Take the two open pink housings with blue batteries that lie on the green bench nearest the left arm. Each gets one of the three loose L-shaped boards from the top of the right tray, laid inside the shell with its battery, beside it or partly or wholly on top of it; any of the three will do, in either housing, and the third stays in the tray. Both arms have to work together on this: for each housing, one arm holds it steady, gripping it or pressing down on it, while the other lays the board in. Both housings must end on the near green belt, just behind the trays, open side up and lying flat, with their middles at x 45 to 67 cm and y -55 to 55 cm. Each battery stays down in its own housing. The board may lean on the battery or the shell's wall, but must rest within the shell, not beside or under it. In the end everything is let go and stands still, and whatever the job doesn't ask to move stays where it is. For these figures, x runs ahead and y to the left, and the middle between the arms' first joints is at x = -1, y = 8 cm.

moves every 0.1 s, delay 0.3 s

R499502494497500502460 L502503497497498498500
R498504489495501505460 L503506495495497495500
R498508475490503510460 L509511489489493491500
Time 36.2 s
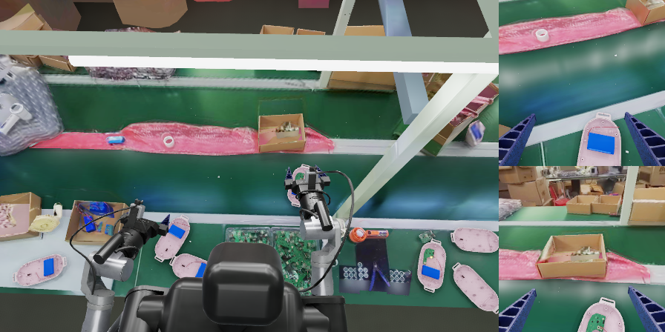C565 R549783382489527596599503510104e555779251 L412784338523557579596500471104e390759221

R496512464484504514479e515498486 L511517484483489487500
R495514451479506519492e520497485 L517519480480486485500
R493517442475507520500 L517523476477483484500
R493518439473510520500 L519523475477482485500
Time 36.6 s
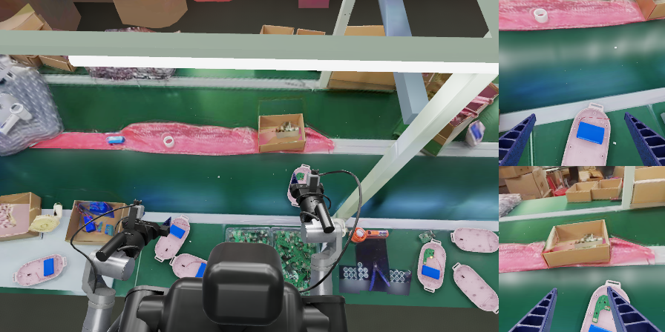C565 R548787374488537592598516506054e554780249 L413788334522565572597487482104e390760223

R493517439473512520500e506499490 L519524475477480486500
R493518439473514519500e511497490 L519524474477479488500
R495520438472514516500 L519524473476478489500
R493519438472516515500 L519524472476478491500e494500518
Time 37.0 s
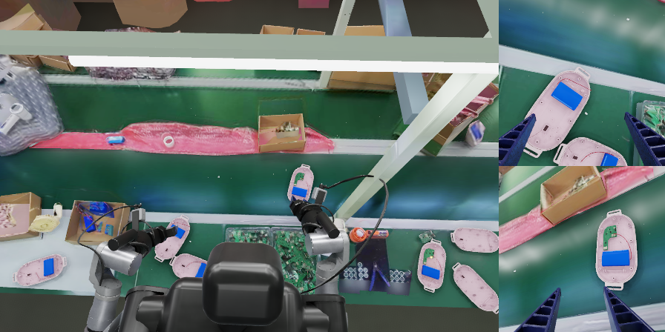C565 R544795350483564575587545482049e557779244 L419798323521583552592465517104e390763230

R493519439472518514500e501499490 L519525471476477493500e492497515
R493519438471518512500e536489484 L517526468476477496500
R495520437470518509500 L518525468476476497500
R495521436471518507500 L518522472479478498500e500502511
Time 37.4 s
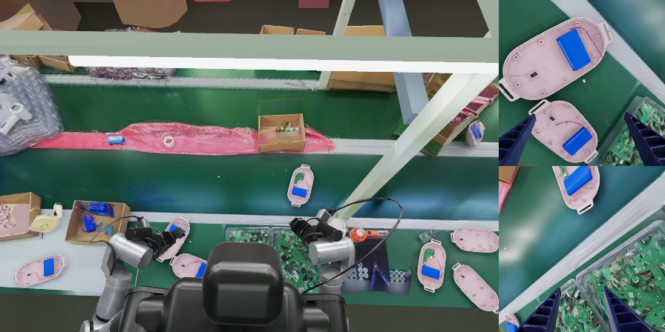C565 R539803324477585548565550443049e559778241 L427809311520594527573467560104e392766238

R494520437471518506500 L515519475482481500500e492495510
R495518445474516503500e526484486 L509514482488488500500
R497515455478513501500e518488489 L506509489493494500500
R497510470486509501500 L503504495496497500500e489492506
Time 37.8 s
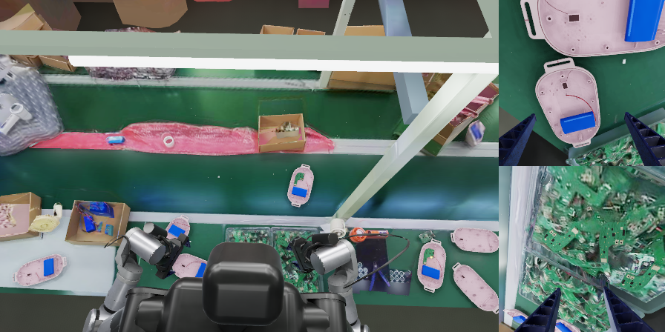C565 R535811298472594517536527410049e572773234 L433818298517599502545491589104e393768243

R498506481491505500500 L502501498e482487507
R499503490496502500500e509494499 L498501500
R499501497e510494500
hold
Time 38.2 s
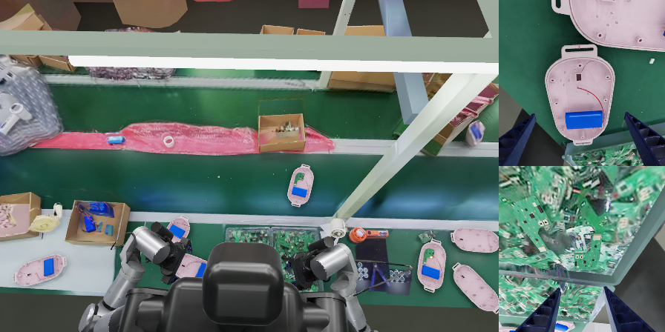C565 R533817281470595495518501402049e578769229 L435821294517598494537499593104e390766245

hold
hold
hold
R500505501 L500505500500499500500
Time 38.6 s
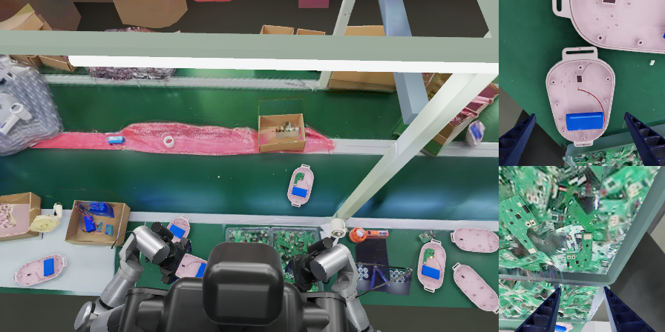C565 R533817280470595495518500402049e580768228 L435821294517598494537500593104e388764246

R500510503 L499510501500498501500
R500518502e512492502 L499518500e491492501
R499524501e516490502 L501523500e489490501
R502521497 L498520499
R501516497 L499515499
R501512499e508494504 L500511499e495495501
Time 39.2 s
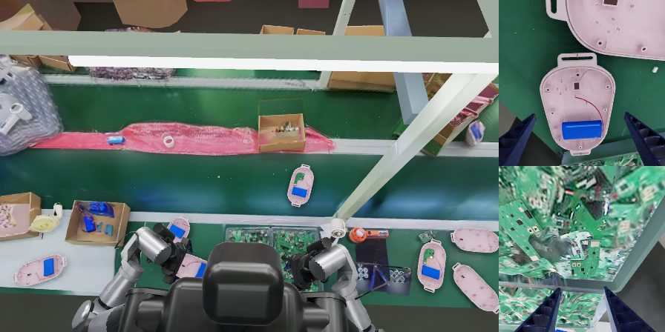C565 R532822282469595496518501402049e582766228 L435827295516598495536499593104e387763246

R500509499e510493505 L501509498e493494502
R501505499499500500469 L499505499500500500478
R500502500499500500469 L500502500500499500478
R501501500499500499482 L499500500500499500489
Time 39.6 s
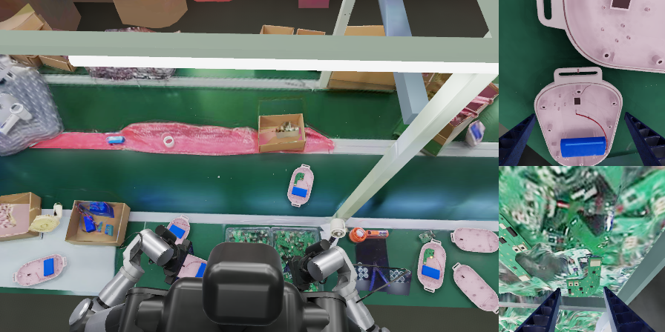C565 R533829281470595495518500402049e585764228 L435833294516599494536500593104e385762246

R501501499499500499489 L499500500500500500490
R501502500500500500489 L499500500500500500490
R501502500500500500489 L499500500500500500490
R501492499 L499492500
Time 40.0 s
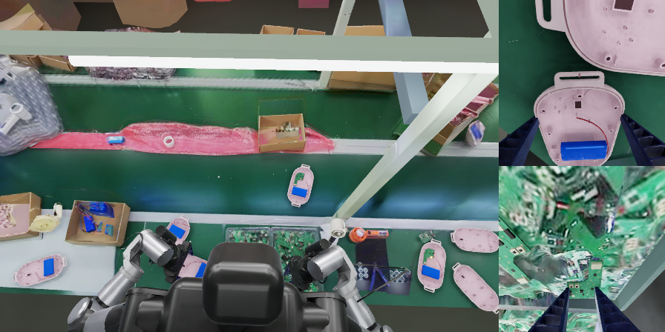C565 R532829282469595494518500402030e586764229 L435833294516598494536499593093e384761246

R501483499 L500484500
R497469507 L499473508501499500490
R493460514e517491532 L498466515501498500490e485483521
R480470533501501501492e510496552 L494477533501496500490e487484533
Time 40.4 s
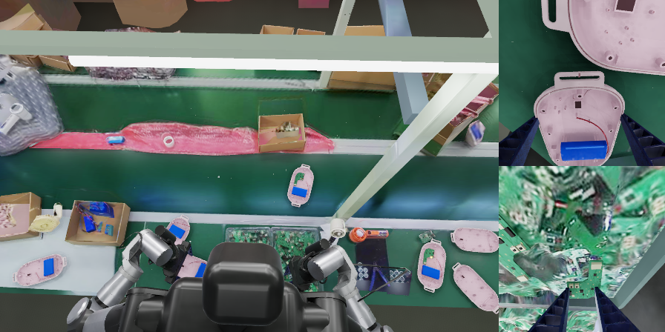C565 R533826281469595493518499402030e588763232 L434830294516598493535500594093e383759248

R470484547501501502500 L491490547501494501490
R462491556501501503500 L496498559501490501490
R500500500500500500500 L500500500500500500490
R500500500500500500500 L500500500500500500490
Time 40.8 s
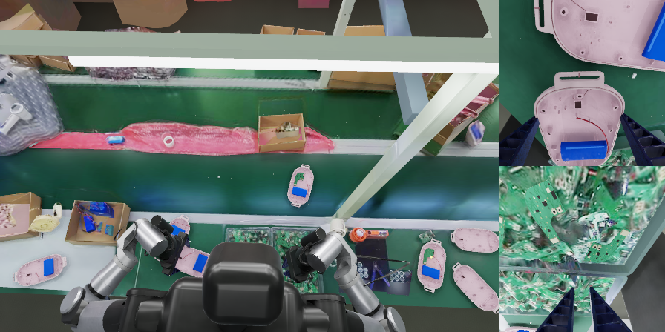C565 R527814290468595494516499401019e591762243 L433822303516598495531500595093e380756255

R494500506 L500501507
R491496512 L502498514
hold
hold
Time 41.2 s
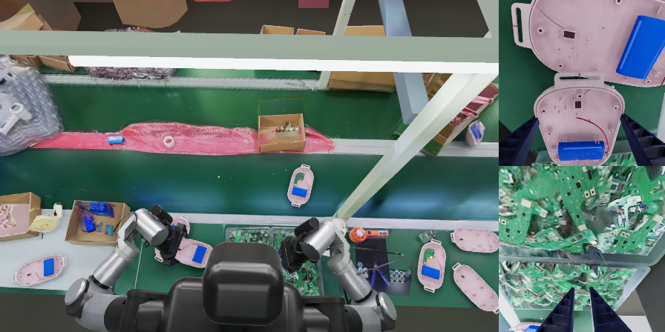C565 R523814298467594494515499401019e588764252 L432822310516599495526500597093e382756261

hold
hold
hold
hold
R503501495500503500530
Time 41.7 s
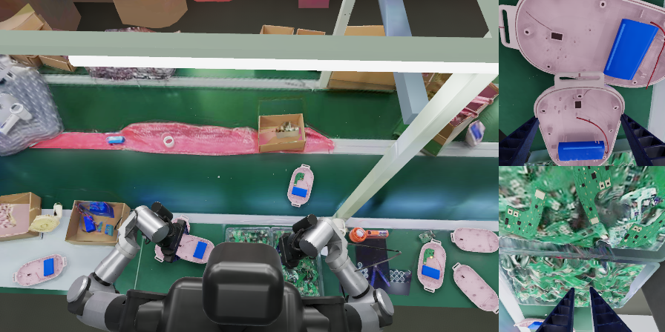C565 R522813299466594495515500401019e587765254 L432821312516599496525500597093e382757263

R506502491500506499530
R513505479500512498516e521486470
R518507471500517498500e525480453
R520508464500518498500
R519506465500519499500
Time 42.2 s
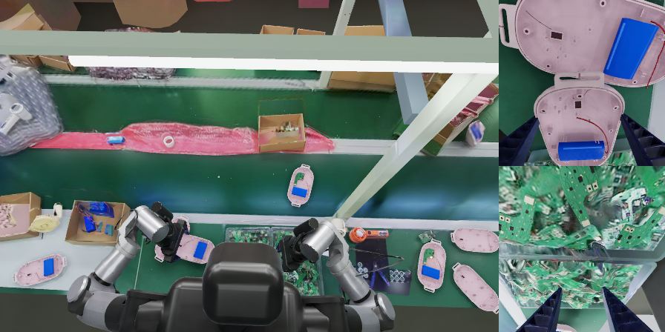C565 R523814297467594497507499400047e588764249 L432821312516599496525500597093e383757263

R514504473500514499500
R509503483500508499500
R503501493500504500500
R501500498
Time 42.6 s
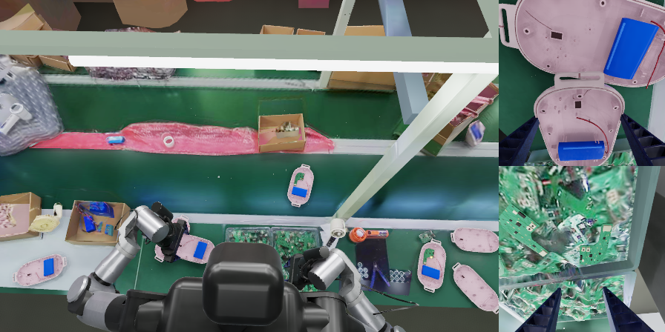C565 R530817284470595506481500402048e593757228 L432821312516599496525500597093e383757263

hold
hold
hold
R499504501 L501500507
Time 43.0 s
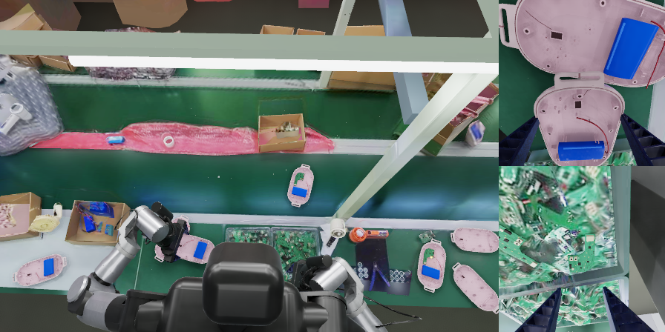C565 R532818280471595507476499403048e592755221 L432821312516599496525500597093e383757263

R499510500501499501500 L502500513500499500490
R500518499 L507500530500496500490
R501522499 L512500542500495500490e510494539
R500519498 L522500552501494500490e518493548
R499515498 L527501555500493501490
R500511499 L542500549500492499490
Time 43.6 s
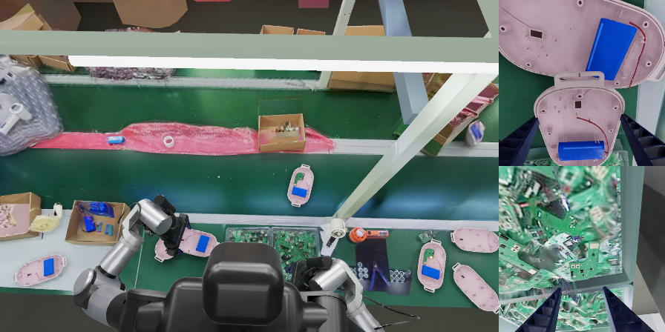C565 R532822281470595508477501403048e591755220 L435822320517599496522500598093e387758270

R500509499 L548500543500492499490
R500505500500500500471 L549500531500494500490
R500502499500500500470 L546499522501495500490
R501492500500500500483 L532500512501497500490e519495516
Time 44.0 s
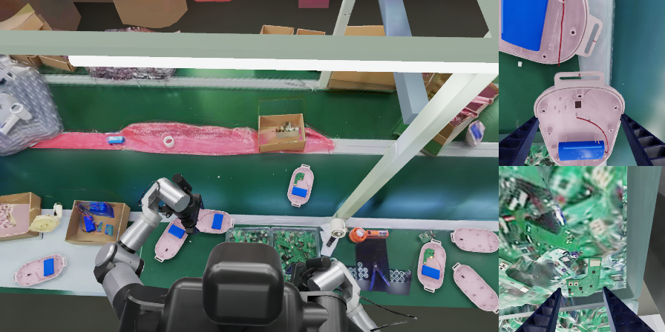C565 R531828281470595508476500403048e590756219 L450822341517598498511500599093e399757288

R501483500500500500489 L519500507500498500490e510493511
R497469506500499500489 L505501504
R493460512500498500489 L502500502
R481470532502496501490e496520549
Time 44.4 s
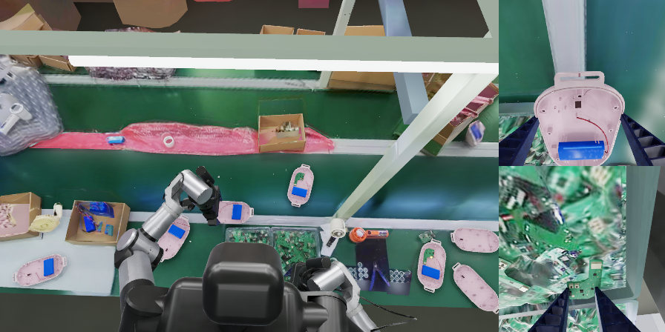C565 R531826281469595508476500403030e590757220 L467822348518598499504500600093e412756297

R472483547502495501490e487527568
R462491557501495502490
R460494561501494502490
R459495561500494503490 Le495495502
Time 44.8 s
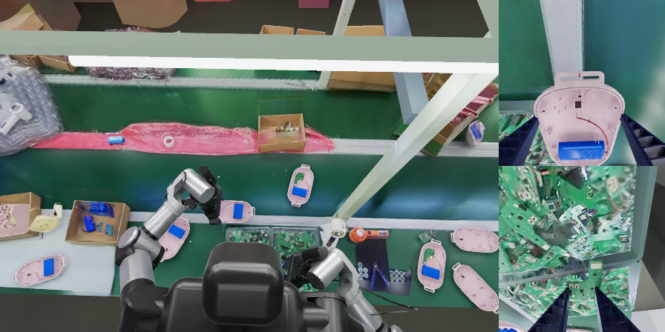C565 R526814289468595506479499402030e590760233 L468822348518598499504500600093e413755298

R459496561500494503490e472494571 Le495494503
R459496561500494502490e470487566 L497500501
R460496562501494502490
R455496555500495502490
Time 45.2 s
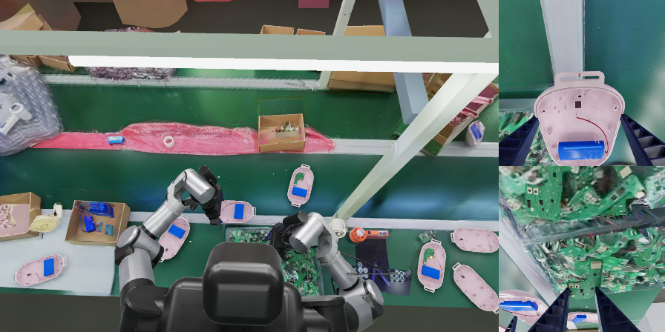C565 R510812314463593504487499401030e579767264 L469822348518598499504500600093e413755299

R452497548500497502490
R448498534500497501490
R447499523
R460499511
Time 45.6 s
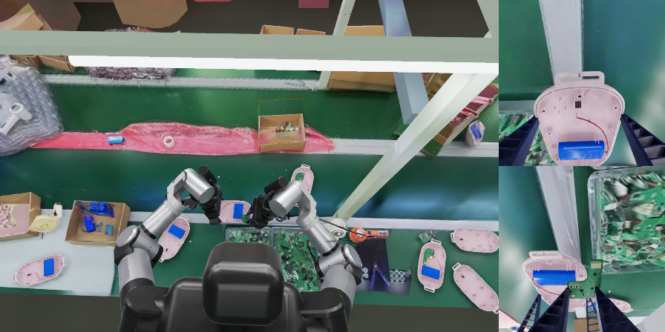C565 R493810339460592502495500400030e564761288 L468822348518598499504500600093e412754299

R475500504
R490501502
R496500501e502496503 Le497496502
Re505497503 Le497496502
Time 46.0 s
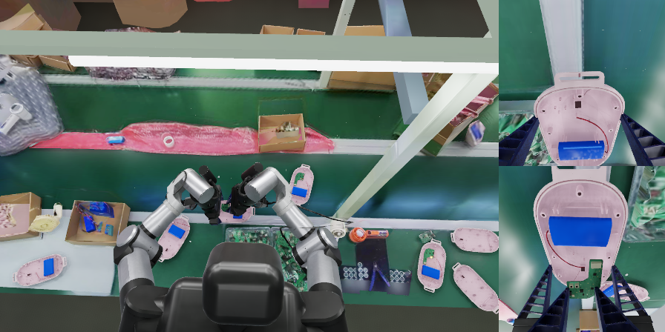C565 R474809348459591501497500400030e548755298 L468822348518598499504500600093e412754299

R503501502
R502500501
hold
hold
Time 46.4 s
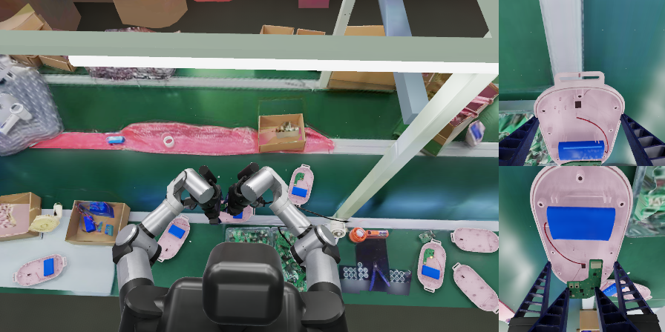C565 R472809348459591501497500400030e547754299 L468822348518598500504500600093e411753299

hold
hold
hold
hold
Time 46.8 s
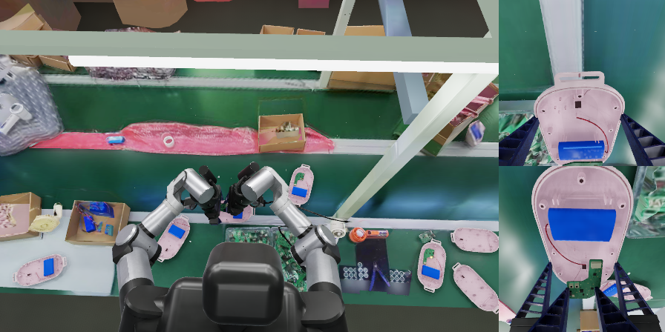C565 R472809348459591501497500400030e547754299 L468822348518598499504500600093e411753299

R496504499
R493508499
R490514499
R489518499
R492516499e498498502
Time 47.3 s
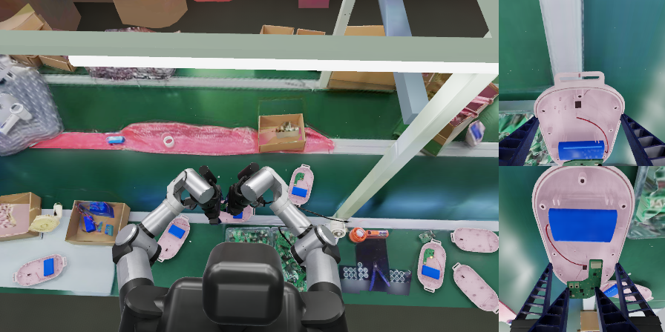C565 R471811348459591501496500400030e546754299 L468822348518598499504500600093e411753299

R496513499e502497503
R501509501
R501506500
R500503500500500501519
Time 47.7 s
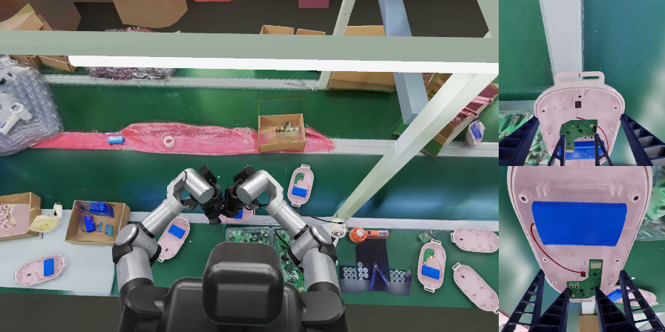C565 R468816348459591501497500400030e544754299 L468822348518598499504500600093e411753299

R499502499500500501519
R502494499500500500513e509494505
R505486500e512491507
R515479502
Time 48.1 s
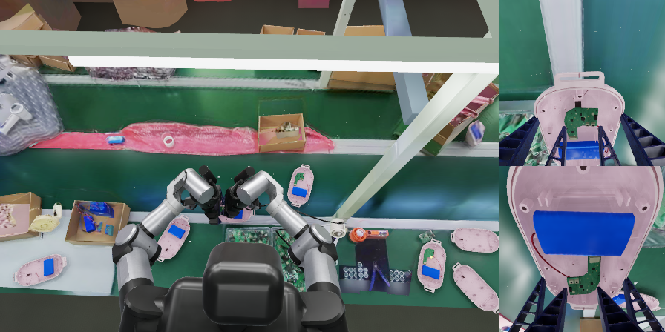C565 R468818348459591501497500400041e545753299 L468822348518598499504500600093e411753299

R523476499
R539483499
R551492496500501499500
R560500488499504497500 L493500503500498500490
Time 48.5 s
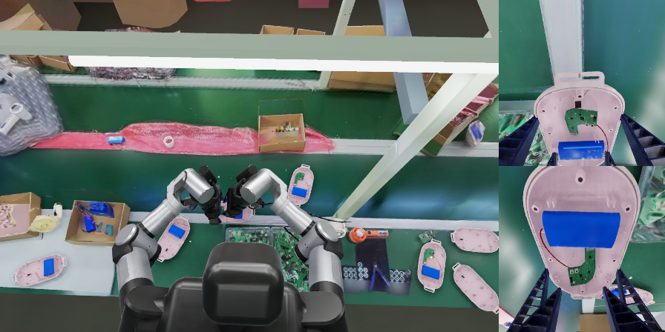C565 R473812348459591501497500400048e551751300 L468822348518598499504500600093e411753299

R561502481498506496500 L486501506500496500490
R559508472498508493500 L468502513500492500490
R556511467499510492500 L455502517500489500490
R553514462499510492500e538508460 L440502523500485500490
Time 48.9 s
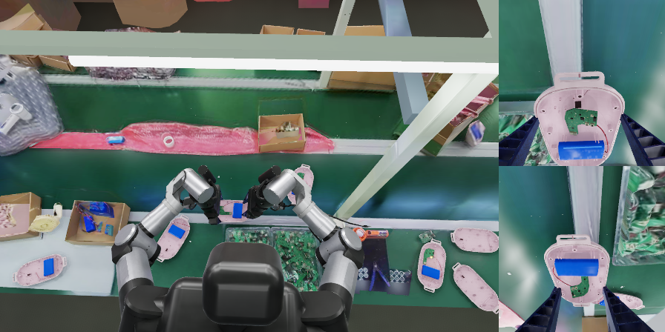C565 R494809344462592502493499400048e568752295 L467822349518598500502500600093e410752299

R553514461498511491500e534506458 L436503525500484500490
R546512465499510493500 L434503525500484500490
R541510471500509494500 L438503523499485500490
R527507480500506496500 L451511519500487500490
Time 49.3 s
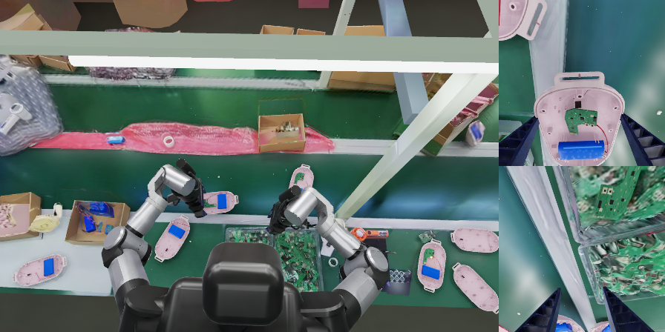C565 R520814328476597504475498403048e586753279 L444823360517598504482499598093e403749298

R516504488500503497500 L465520514500490500490
R506501495 L483523505499495499490
R502501499 L495520502
L501514500
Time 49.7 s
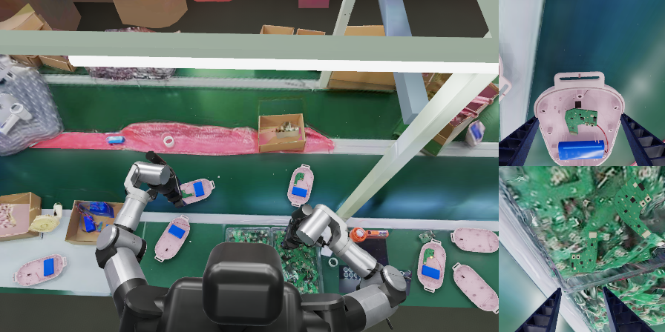C565 R532817318483598506466500406048e594752268 L423827368516598507465499594093e402746299

L501508500
L501504500500500500514
L501502499500500500511
L501501499500501500508
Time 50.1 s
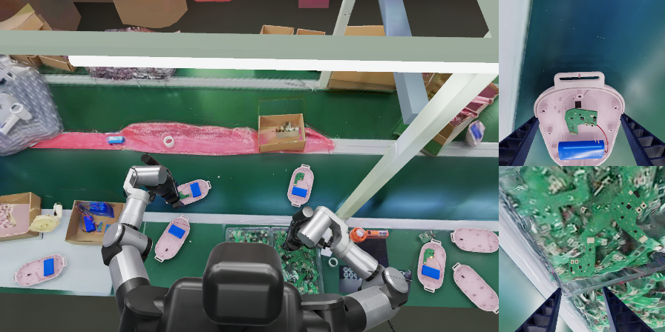C565 R533817318483598506466500406048e595752267 L422833369517598507463500593093e405747301

L501501499
L501501499
L500501499
L500501499
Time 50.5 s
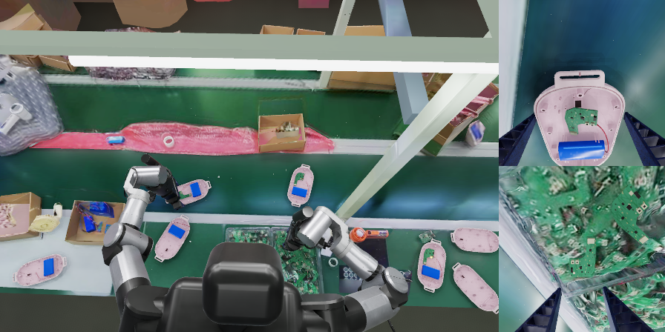C565 R533817318483598506466500406048e595752267 L422833369517598507464500593102e405747301

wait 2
L501493499
L500486499
L499470501
L499458500500499500500
L499464492501496500500
L499476482501493501500
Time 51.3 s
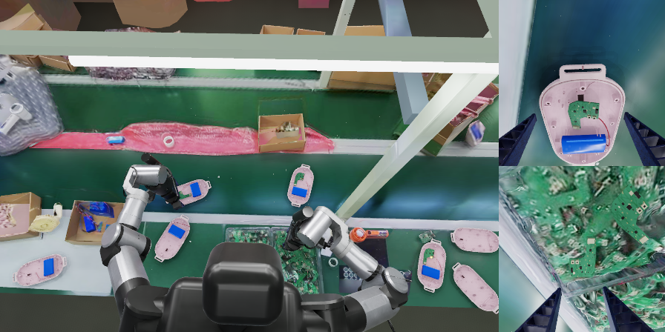C565 R533817318483598506466500406048e595752267 L422829368517598506464500593102e403746300

L497493462500488501500
L497500451500484501500
L495506439500481501500
L497505436501479500500e474513436
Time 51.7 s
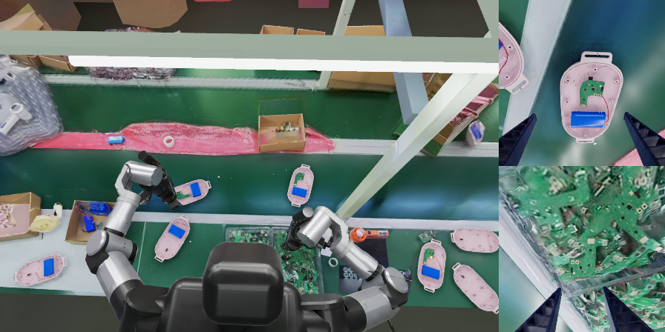C565 R533817318483598506466500406048e595752267 L421817361515598508452500588102e391746290

L496505432500479500500e481511434
L497505433500478500500
L496504443501481500500
L498503452501486499500
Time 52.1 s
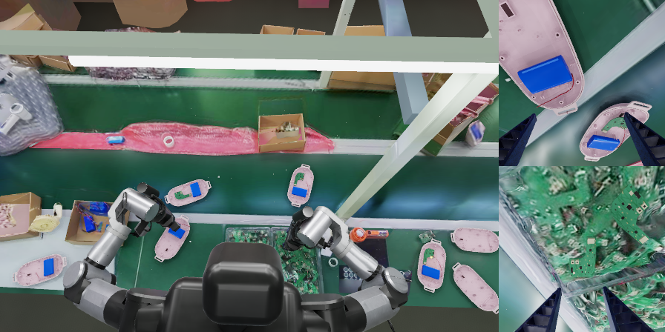C565 R533817318483598506466500406048e595752267 L418820334511599512426500568102e379750267

L497501469501490500500
L498501480500494500500
L500499492
L501499498
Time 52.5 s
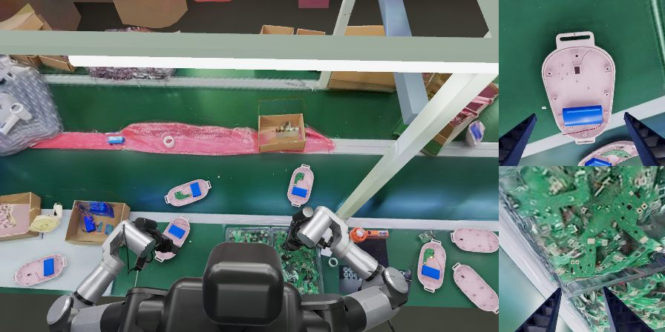C565 R533817318483598506466500406048e595752267 L415822316508599515413500550102e376750248

L501498502
L501499501
hold
hold
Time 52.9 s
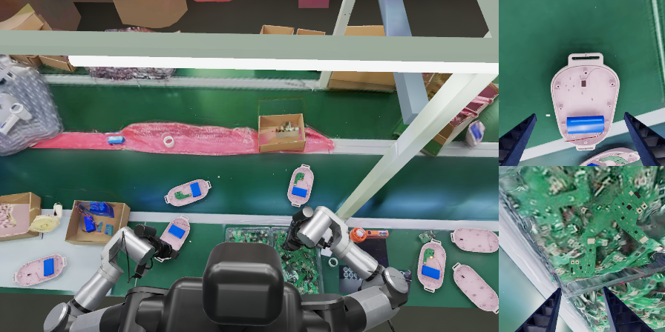C565 R533817318483598506466500406048e595753267 L415822313508599515412500547102e375750243

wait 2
R500505499 L498504502
R499510499 L496509504
R499517498 L496517503
R499522499 L498522502500499500500
R500520498 L499520500
R499515498 L499516498
R499511499 L499512499
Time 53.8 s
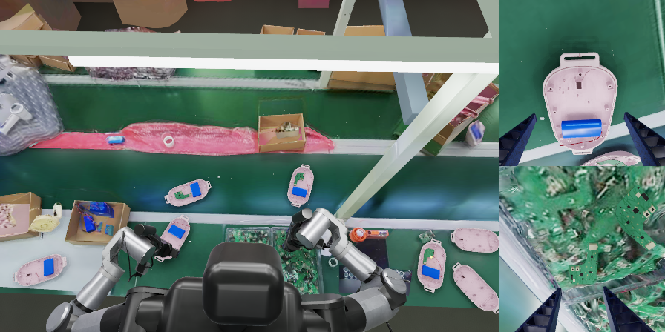C565 R533822318483598507466501406048e594754266 L414826315508598516411499546102e376751243

R499509499 L500511499
R500505500499499500470 L500506499500500500479
R500502500499499500470 L500503499500500500479
R500500500500500500483 L500500500500500500489
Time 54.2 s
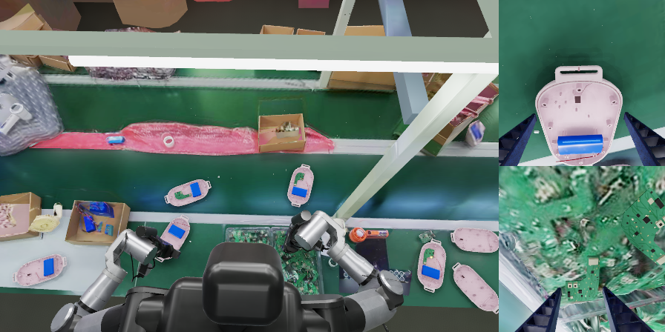C565 R533829318483598506466500406048e593756265 L414832315508598516411499546102e378753243

R500500500500500500489 L500500500500500500489
R500500500500500500489 L500500500500500500490
R500500500500500500489
hold
